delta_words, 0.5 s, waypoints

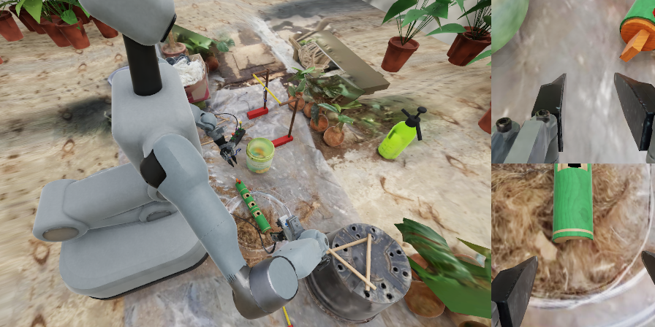R 149 1017 363, -29 83 47, 86 1 51, 74. L -69 1067 788, 48 75 -45, -47 -21 -86, 34. Camera 1149, 0 80 60, 100 0 0

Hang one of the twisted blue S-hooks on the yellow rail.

R right 80 up 113 near 55 tipnear 17 ccw 5 tipright 12 close 6 L left 8 up 11 away 86 tipaway 7 ccw 36 tipleft 28 open 10
